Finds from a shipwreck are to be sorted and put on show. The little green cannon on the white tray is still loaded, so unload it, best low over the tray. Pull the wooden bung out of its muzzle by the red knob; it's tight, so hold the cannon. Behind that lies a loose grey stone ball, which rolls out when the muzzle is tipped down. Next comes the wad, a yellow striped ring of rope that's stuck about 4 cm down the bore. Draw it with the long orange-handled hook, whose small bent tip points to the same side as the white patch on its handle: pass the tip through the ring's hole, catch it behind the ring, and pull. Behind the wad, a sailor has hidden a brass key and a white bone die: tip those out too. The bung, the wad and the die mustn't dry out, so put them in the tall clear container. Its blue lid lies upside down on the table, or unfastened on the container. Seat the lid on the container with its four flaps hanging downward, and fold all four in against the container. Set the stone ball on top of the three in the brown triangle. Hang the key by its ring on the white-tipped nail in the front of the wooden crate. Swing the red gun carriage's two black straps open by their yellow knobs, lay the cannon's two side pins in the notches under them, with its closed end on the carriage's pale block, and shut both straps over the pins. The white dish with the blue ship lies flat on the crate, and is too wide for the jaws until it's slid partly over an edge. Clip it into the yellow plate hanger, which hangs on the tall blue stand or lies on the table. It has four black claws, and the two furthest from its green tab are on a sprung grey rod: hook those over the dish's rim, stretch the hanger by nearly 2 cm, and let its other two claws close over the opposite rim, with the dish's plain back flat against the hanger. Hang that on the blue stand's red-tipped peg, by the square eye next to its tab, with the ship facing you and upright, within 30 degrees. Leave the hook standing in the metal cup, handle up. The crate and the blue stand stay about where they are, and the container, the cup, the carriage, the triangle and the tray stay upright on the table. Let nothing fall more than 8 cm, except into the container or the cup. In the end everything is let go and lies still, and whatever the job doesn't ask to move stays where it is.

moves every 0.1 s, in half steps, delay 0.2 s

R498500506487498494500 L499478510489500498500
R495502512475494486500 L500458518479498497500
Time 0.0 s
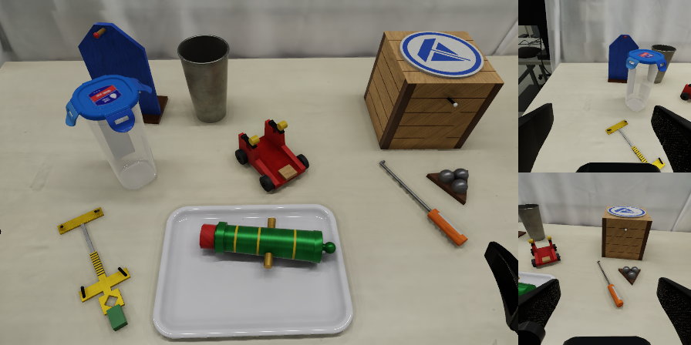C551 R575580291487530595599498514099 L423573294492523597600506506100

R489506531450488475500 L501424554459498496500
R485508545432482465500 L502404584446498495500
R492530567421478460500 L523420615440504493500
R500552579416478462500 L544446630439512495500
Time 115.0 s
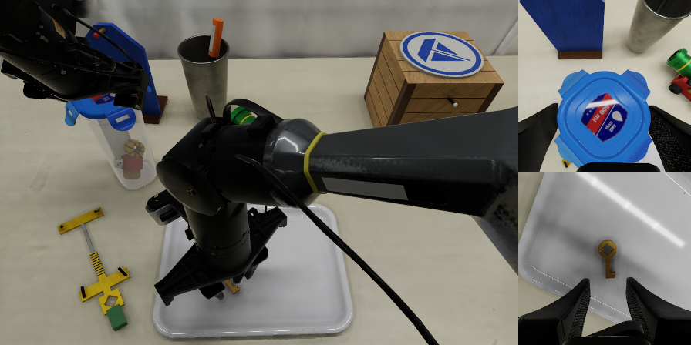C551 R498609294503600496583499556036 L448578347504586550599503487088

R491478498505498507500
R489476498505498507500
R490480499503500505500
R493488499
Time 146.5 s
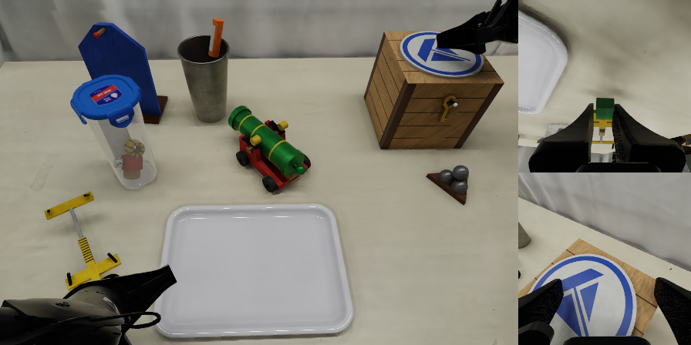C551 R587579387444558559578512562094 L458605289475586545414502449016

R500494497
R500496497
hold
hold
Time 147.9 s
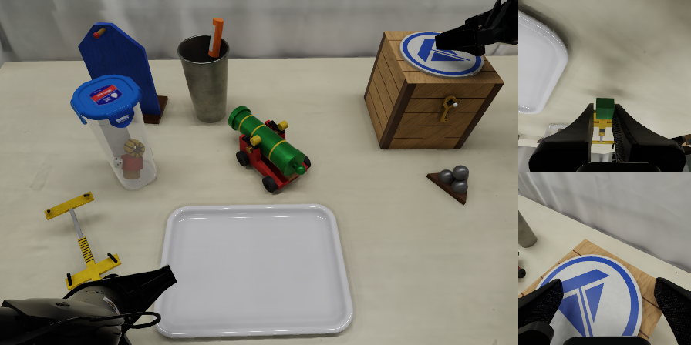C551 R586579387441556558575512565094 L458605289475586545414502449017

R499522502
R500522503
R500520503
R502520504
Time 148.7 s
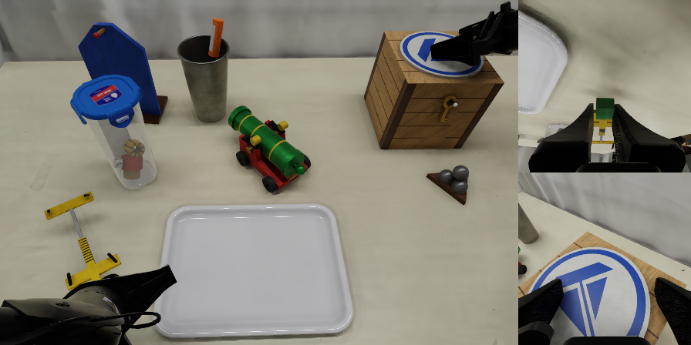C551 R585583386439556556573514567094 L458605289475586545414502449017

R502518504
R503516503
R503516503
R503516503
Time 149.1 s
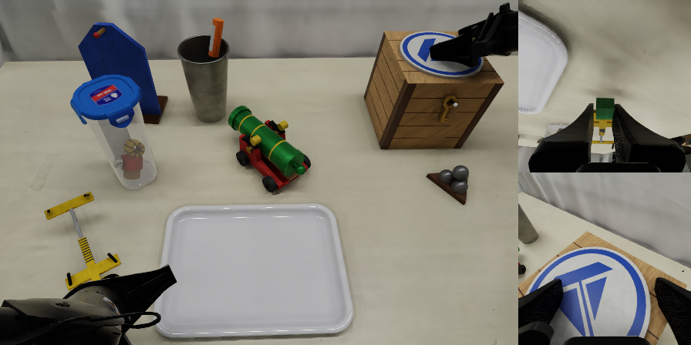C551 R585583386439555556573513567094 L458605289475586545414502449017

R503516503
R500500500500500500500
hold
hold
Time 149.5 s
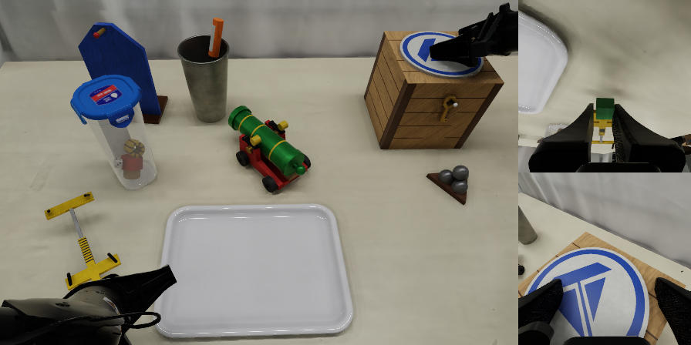C551 R585583387439555557574512566094 L458605289475586545414502449017

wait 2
R497500497497500500500
R491500492
R486498488497500497500
R479500482
R474498478
R468500473
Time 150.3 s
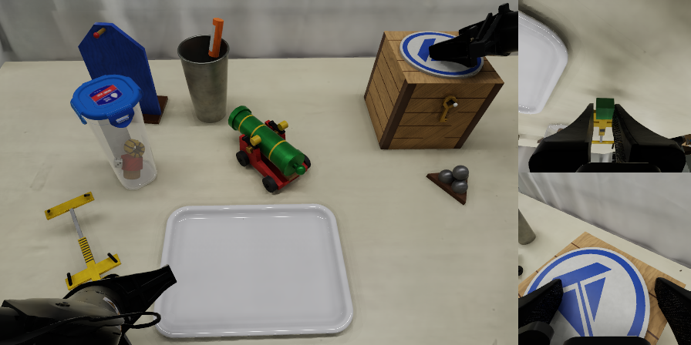C551 R585583386441556558575512565094 L458605289475586545414502449017

R464498471
R461498469
R458498469
R455498469
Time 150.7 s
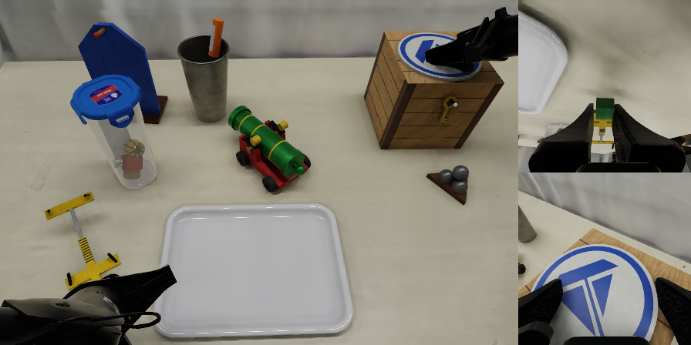C551 R582583383442557559576511564094 L458605289475586545414502449017

R455498469
R455498469
R454498468497496503500
R457496471
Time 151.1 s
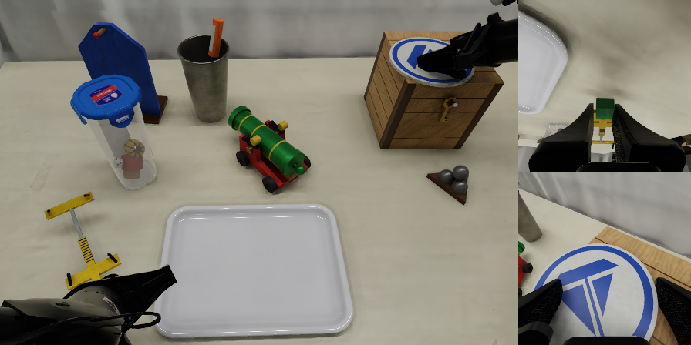C551 R578583379443557559576511564094 L458605289475586545414502449017

R460496470497494503500
R464498474499494502500
R467498477
R473498482
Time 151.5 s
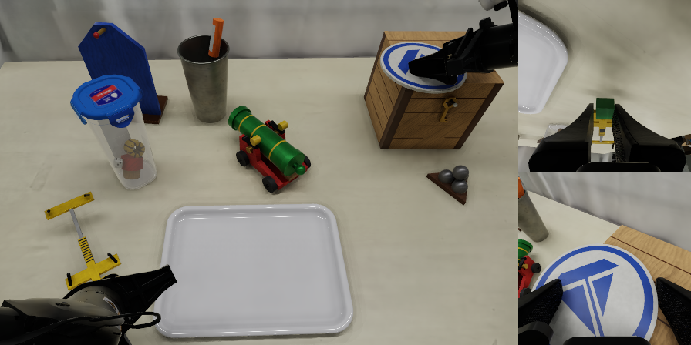C551 R574583375443557558576512564094 L458605289475586545414502449017

R476496488
R479496490
R481496491
R482496490500494503500
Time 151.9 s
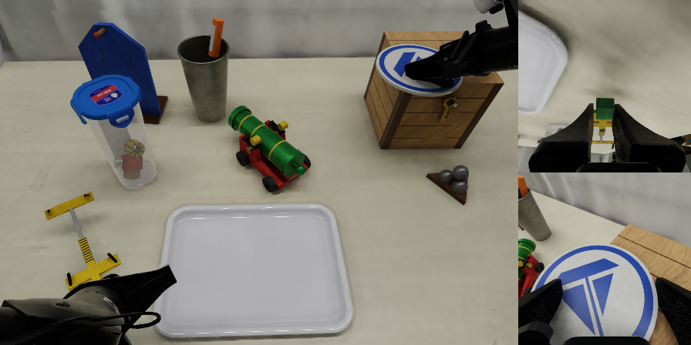C551 R572583374443557559576511564094 L458605289475586545414502449017

R482496490500494503500
R484496491
R487496494
R491498495
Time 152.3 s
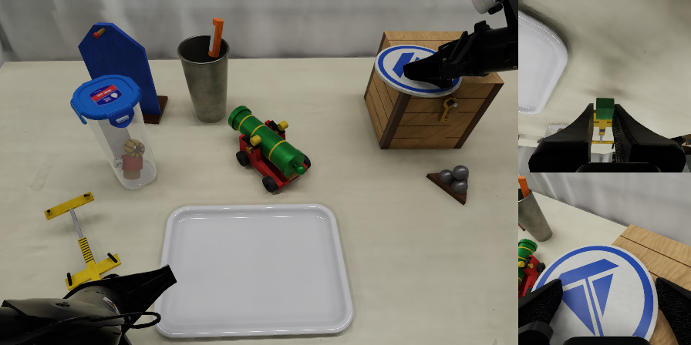C551 R571583373442557558576512564094 L458605289475586545414502449017

R497498497
R500498500
hold
hold
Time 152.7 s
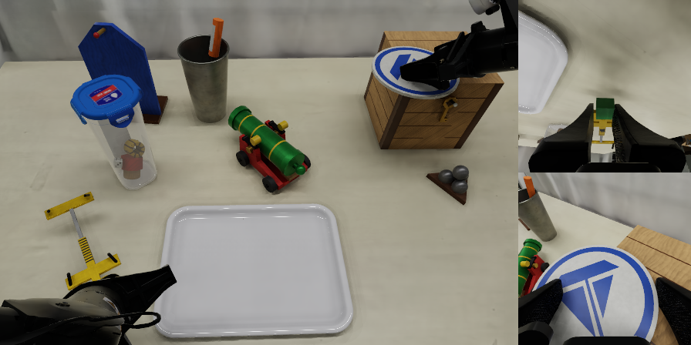C551 R570583372441557557575513565094 L458605289475586545414502449017

R503498503
R503498503
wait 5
R505496504
R508494507
R509486508
R511480509
R512464508
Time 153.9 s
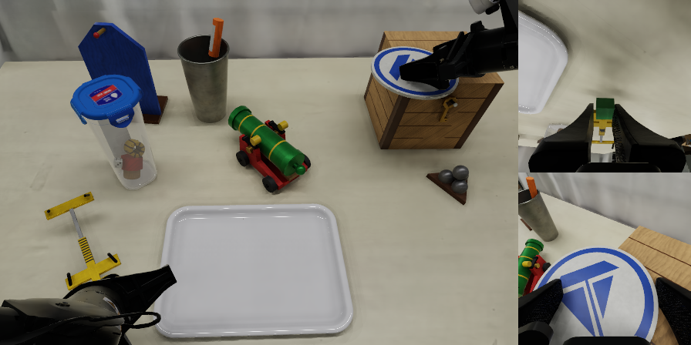C551 R569583372440557556574513566094 L458605289475586545414502449017

R510450506
R512450505
R510450504501504498500
R506446500500520503500
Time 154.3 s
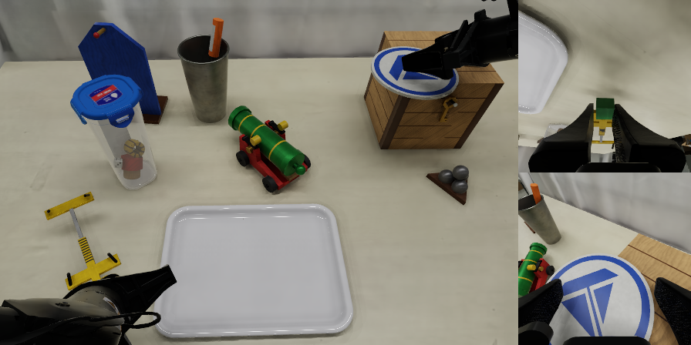C551 R569578373439557555573514567094 L458605289475586545414502449017

R501440496499536510500
R497424492497560521490
R492412491497576531490
R492406488497584543483
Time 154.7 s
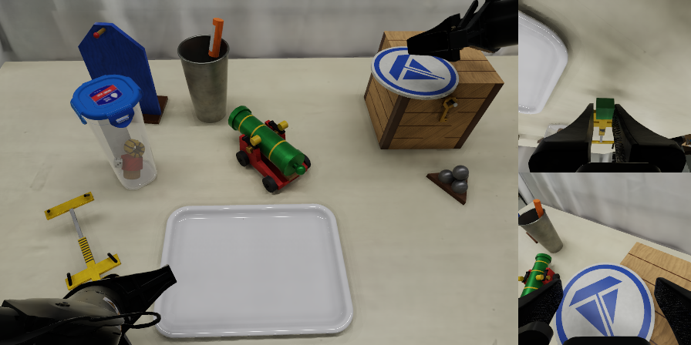C551 R568571371443556559579519558092 L458605289475586545414502449017

R495406485501584551488
R499420480502584559483
R501432477503582566488
R504448474507578569483
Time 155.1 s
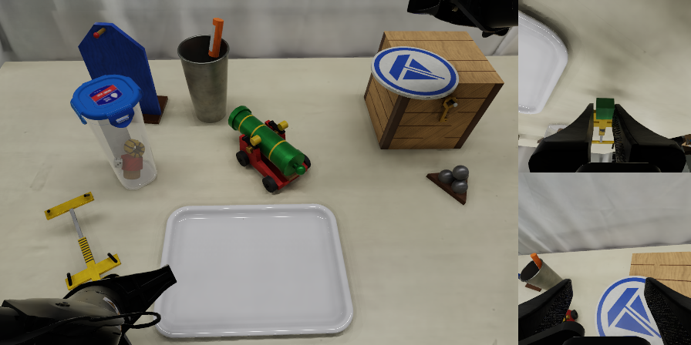C551 R562559366461549578589540520070 L458605289475586545414502449017

R508460470508576570488
R510480464509570569483
R513496461508568567488
R514518456511566570487
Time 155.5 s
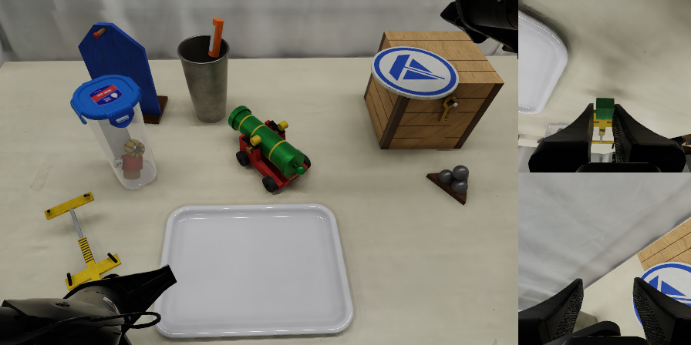C551 R555554360483537591565574483044 L458605289475586545414502449017

R515534452513566567492
R517556446516568567500
R517570443522568564500
R519566450519556548500
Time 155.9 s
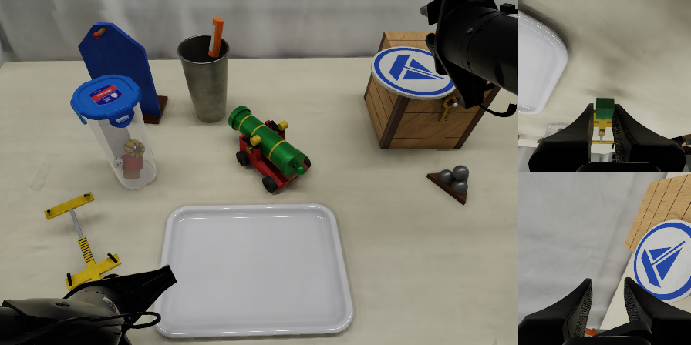C551 R552559354500533594528591468032 L458605289475586545414502449017

R518556460518546534500
R518526479514528517500
R518504492512516505500
R513492498508508499500
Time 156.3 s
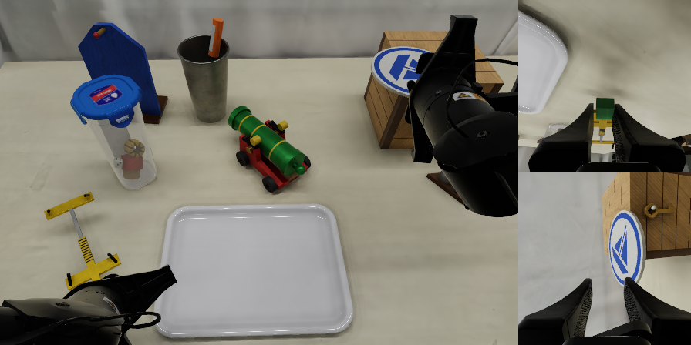C551 R551570347519529594494596472032 L458605289475586545414502449017

R511488499507506495500
R513490500505504494500
R513490500505504494500
R510494501504504495500
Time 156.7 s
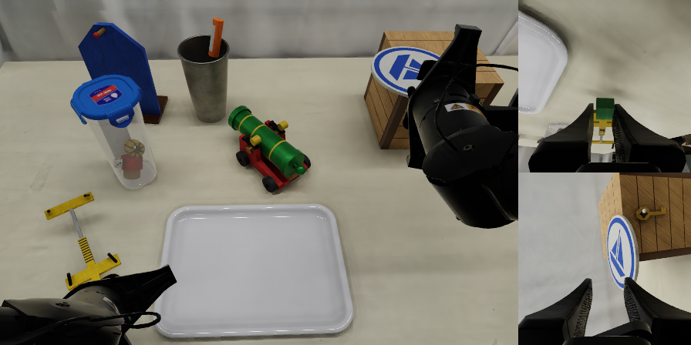C551 R552571346522527594490596474032 L458605289475586545414502449017

R504494501
hold
hold
hold
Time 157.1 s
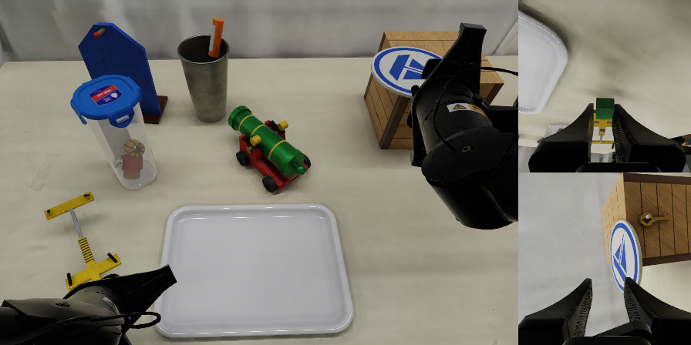C551 R553570346524525594491597476032 L458605289475586545414502449017

hold
R499508502
R497518503
R496538505
R498552506
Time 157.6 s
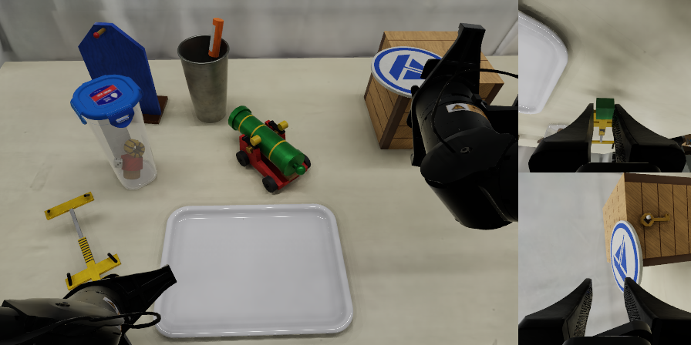C551 R553571347524525594492597476032 L458605289475586545414502449017

R496556507
R496554507
R497536503
R499522502
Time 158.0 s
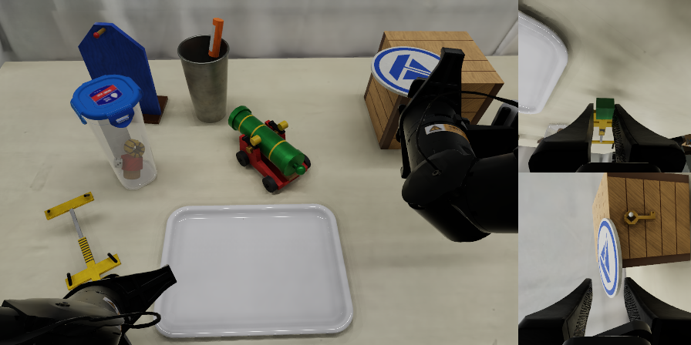C551 R552579348524525594493597476032 L458605289475586545414502449017

R503508508
R505502515
R509500526
R511498536
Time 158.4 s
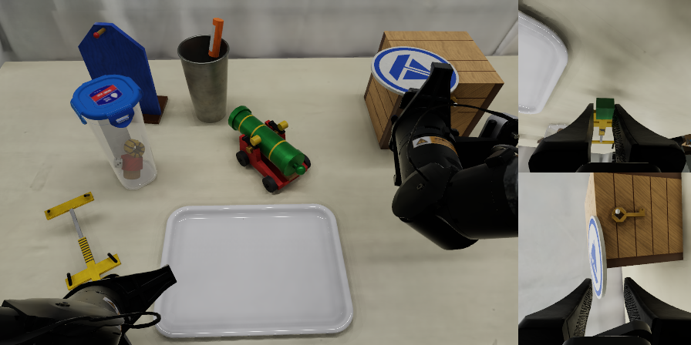C551 R552583348524525594493597476032 L458605289475586545414502449017

R509498542
R507500543
R507502541
R506502536
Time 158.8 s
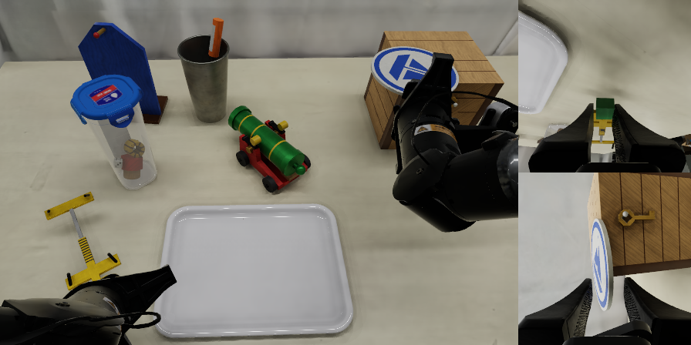C551 R554583354525524594493597477032 L458605289475586545414502449017

R505502525
R501502517
R501498508
R499494504
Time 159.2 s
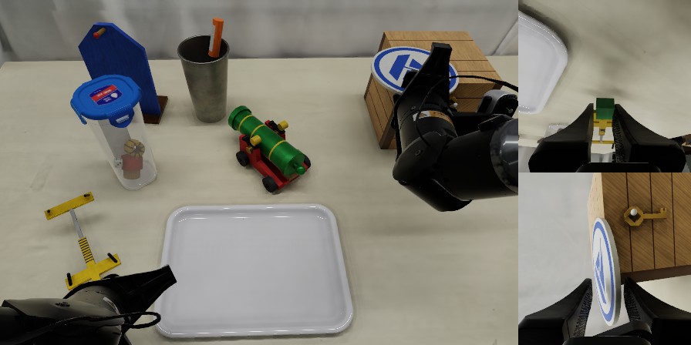C551 R555583359525524594492597477032 L458605289475586545414502449017

R499488504499498502494
R499480504500500503494
R500474503500500503490
R500468503500500506492
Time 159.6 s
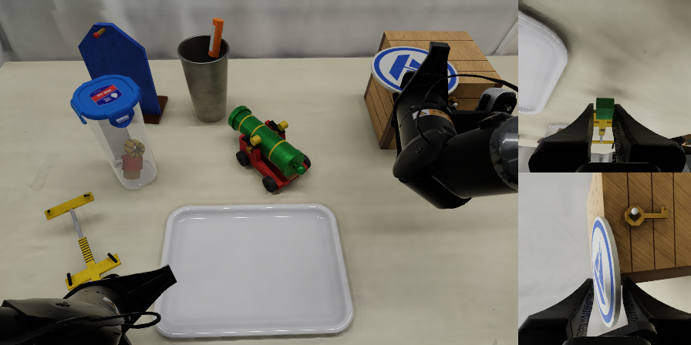C551 R555583359524525594494597476026 L458605289475586545414502449017

R502470501500500506487
R503470503500502506490
R503472503502502504486
R503476503502502504490
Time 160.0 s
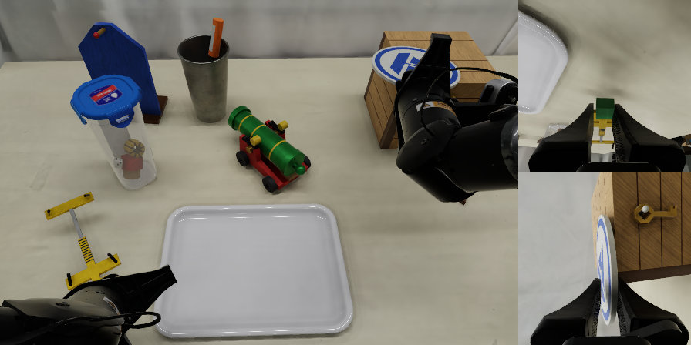C551 R554581359523526594494597475012 L458605289475586545414502449017

R503490500499502504495
R503502497496502505500
R504500498498502506500
R504500498498502506496
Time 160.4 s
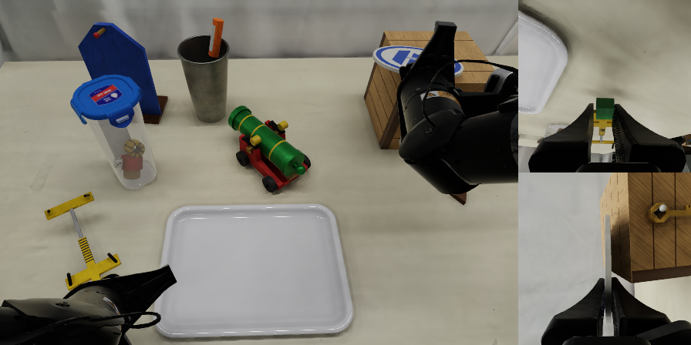C551 R554577360524524594494597477005 L458605289475586545414502449017

R504500498498502506496
R503500497498502506496
hold
hold
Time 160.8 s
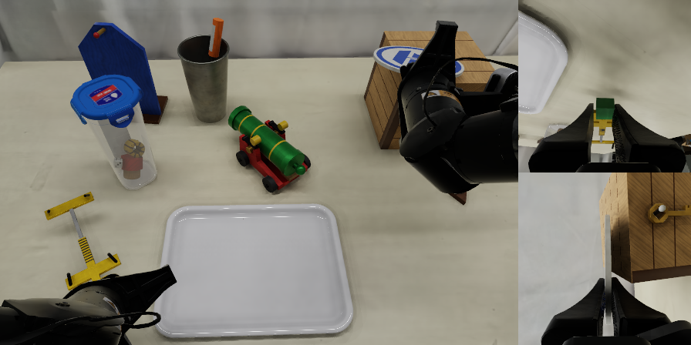C551 R554577360524524594493597477005 L458605289475586545414502449017

hold
hold
hold
R500494500
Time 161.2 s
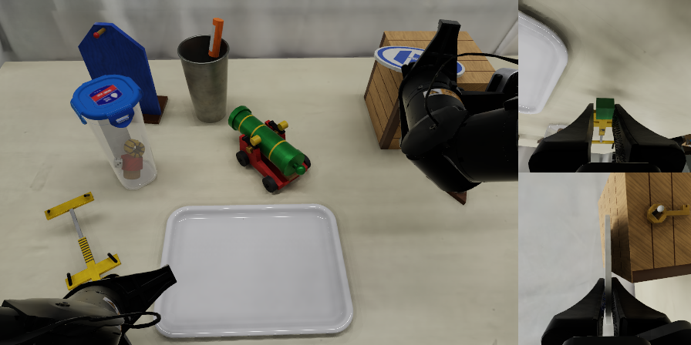C551 R554576360524525594492597476005 L458605289475586545414502449017

R502484501
R500468500
R500452500
R499448502
R497446503507498498496
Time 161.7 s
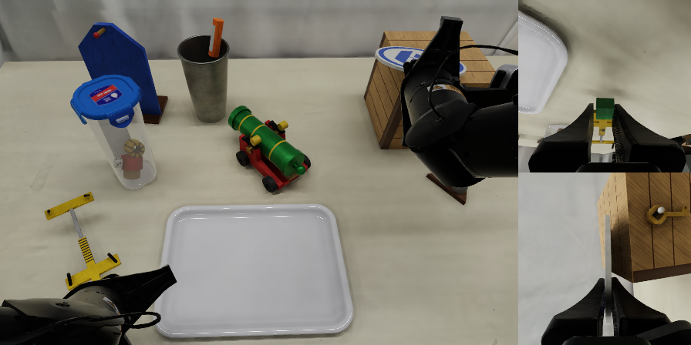C551 R555575359524528593491596474005 L458605289475586545414502449017

R478456492502486491496
R459462480499474483496
R426464460495454472496
R402468442492440464496
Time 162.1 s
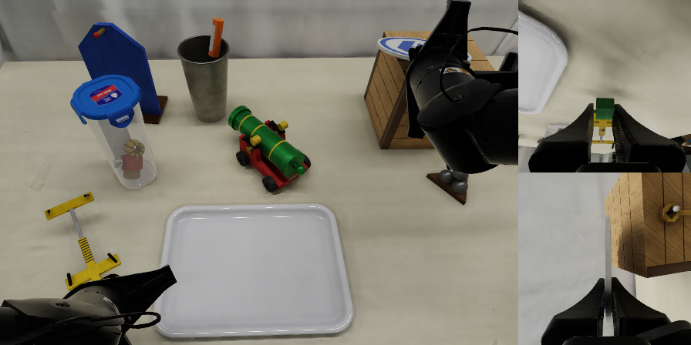C551 R554570358521529593493596472005 L458605289475586545414502449017

R386470430494428455496
R381470427496424452496
R385474422501424450496
R388478419503424450496
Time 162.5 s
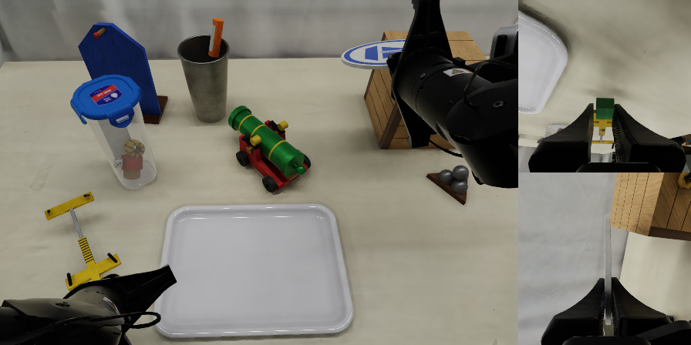C551 R540567348495534594519593467005 L458605289475586545414502449017

R390484416509424453496 L499498502501498498490
R393488413511424454496 L497494503501496496490
R397496408514422454496 L494474513505480478490
R399500405516420453496 L490458523509464465490
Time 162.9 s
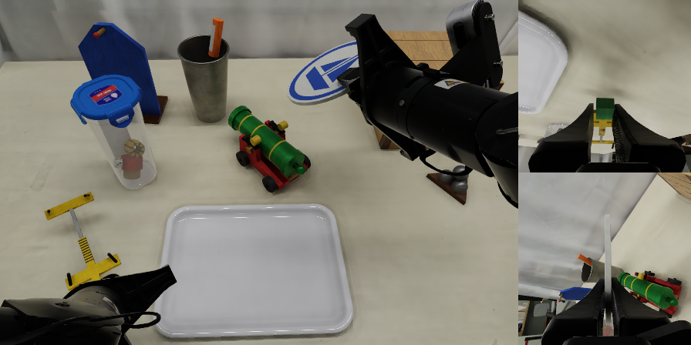C551 R524566333465540585553583482005 L458605289475586545414503449017

R404506404519420453496 L487438531513448451490
R405510402519418453496 L486428538516438442490
R409512400524416454496 L485418542517432438490
R410512402525414458496 L483412544518430436490
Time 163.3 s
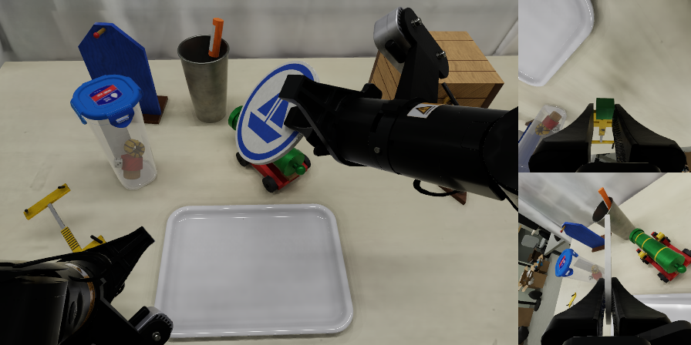C551 R509569315439550561573565520005 L455595295486587546434526430017

R415518403527412460496 L484406547518430436490
R416524404525412461496 L485402551518430436490
R435520423520430470496 L488398553518432436490
R452516443518446479496 L490392557518432436490
